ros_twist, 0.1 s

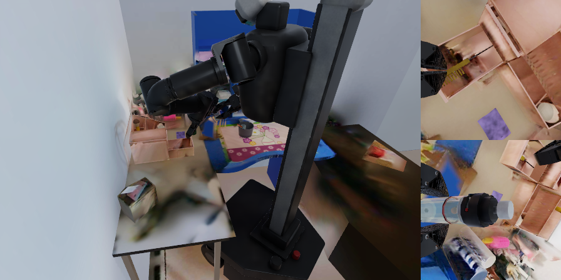R 349 -87 119, 63 51 -58, 77 -43 47, 38. L 331 163 97, 37 24 -90, 32 -94 -12, 0. Camera -418 845 795, 54 -61 -58, -75 -66 0

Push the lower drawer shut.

right_twist: {linear: {x: 0.000, y: 0.000, z: 0.000}, angular: {x: 0.00, y: 0.00, z: 0.00}}
right_gripper: {position: 0.000}
left_twist: {linear: {x: -0.057, y: -0.047, z: -0.008}, angular: {x: 0.64, y: -0.06, z: -1.10}}
left_gripper: {position: 0.000}
